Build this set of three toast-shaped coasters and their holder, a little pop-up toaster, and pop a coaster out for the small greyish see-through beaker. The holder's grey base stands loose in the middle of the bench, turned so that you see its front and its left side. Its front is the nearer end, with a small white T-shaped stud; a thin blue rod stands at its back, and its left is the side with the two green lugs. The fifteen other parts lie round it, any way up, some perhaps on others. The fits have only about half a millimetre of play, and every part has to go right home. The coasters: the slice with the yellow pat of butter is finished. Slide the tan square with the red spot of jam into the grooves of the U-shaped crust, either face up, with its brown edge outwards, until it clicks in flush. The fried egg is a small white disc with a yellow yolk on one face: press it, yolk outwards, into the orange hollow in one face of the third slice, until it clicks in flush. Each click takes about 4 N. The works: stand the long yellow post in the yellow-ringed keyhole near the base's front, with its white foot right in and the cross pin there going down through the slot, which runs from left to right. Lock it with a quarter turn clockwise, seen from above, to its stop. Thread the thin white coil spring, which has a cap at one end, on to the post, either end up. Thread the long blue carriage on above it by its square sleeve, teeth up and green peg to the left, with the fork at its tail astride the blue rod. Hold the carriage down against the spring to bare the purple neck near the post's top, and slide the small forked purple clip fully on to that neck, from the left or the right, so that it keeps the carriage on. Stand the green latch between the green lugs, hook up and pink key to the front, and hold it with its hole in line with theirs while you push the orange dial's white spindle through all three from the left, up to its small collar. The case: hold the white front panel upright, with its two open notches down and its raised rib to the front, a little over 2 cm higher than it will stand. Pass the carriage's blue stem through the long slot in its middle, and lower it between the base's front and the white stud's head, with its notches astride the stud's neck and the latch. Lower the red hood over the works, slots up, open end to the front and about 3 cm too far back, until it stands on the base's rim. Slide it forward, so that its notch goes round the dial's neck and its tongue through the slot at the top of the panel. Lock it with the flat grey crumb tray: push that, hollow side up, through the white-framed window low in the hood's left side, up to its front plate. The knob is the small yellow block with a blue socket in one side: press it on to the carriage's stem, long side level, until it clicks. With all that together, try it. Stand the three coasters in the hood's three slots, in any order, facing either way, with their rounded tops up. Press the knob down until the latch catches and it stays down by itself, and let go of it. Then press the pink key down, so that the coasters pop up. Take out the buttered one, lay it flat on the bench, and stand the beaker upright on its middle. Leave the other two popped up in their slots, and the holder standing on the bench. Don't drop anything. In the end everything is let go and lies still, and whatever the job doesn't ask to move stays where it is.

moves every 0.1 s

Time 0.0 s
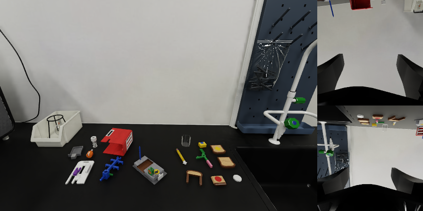C523 R570592296501503600400503501086 L423593299511505599401491512086

R497492507495498500460
R494483513491497499460
R490477521488495499460
R488470527489495499477
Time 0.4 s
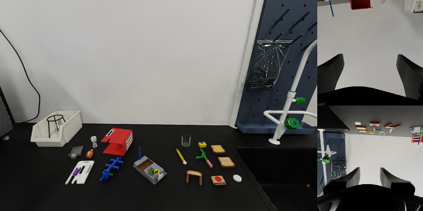C523 R568591301497517598400503497036 L423593299511505599401491512086

R486474533487495499490
R485476537486495498500
R483479540486495498500
R482482541485495498500
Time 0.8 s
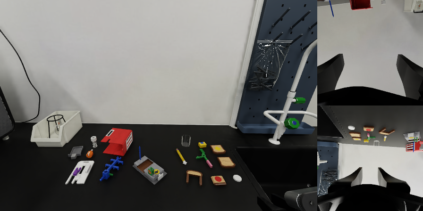C523 R563588312492537593401504490031 L423593299511505599401491512086

R487485531490496499500
R487486531492497499500
R484488535491496499500
R485485534493497499500
